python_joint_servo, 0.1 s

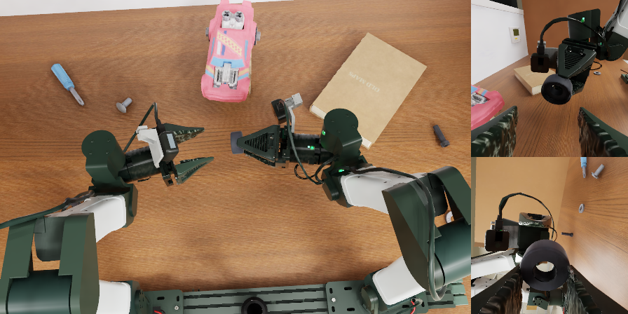R joints 17 99 31 58 -63 72, 292 6 173, 15 99 -8, 16 -10 -98, 43. L joints 0 92 24 59 75 11, 292 86 183, 26 -96 -3, -96 -26 -5, 59. Camera 16 28 886, 33 -1 -94, -5 -100 -1
right.servo_j([0.305, 1.729, 0.541, 1.014, -1.107, 1.261])
right.gripper.move(0.043)
left.servo_j([0.000, 1.606, 0.415, 1.036, 1.309, 0.189])
left.gripper.move(0.059)

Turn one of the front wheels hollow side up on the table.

right.servo_j([0.266, 1.717, 0.503, 1.085, -1.184, 1.397])
right.gripper.move(0.032)
left.servo_j([-0.052, 1.640, 0.411, 1.108, 1.335, 0.094])
left.gripper.move(0.060)
